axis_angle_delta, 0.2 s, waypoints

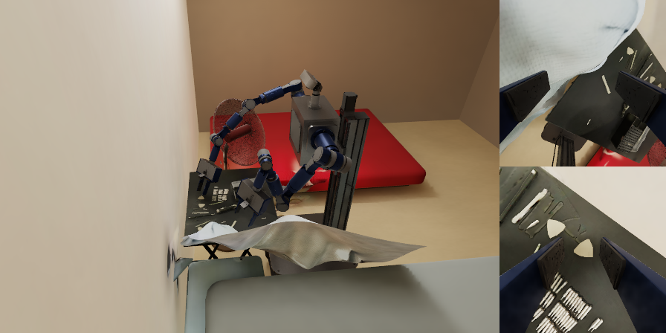R 610 -6 48, 37 33 -87, 61 -79 -4, 44. L 398 391 189, 32 -1 -95, 59 -78 20, 86. Camera 490 1561 1277, -8 -82 -56, -99 10 0

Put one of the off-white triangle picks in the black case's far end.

right position: 0.5 0.8 -2.1; rotation: 0.16 -0.36 0.92 1.3; gripper: 4.5
left position: -0.2 0.1 -0.2
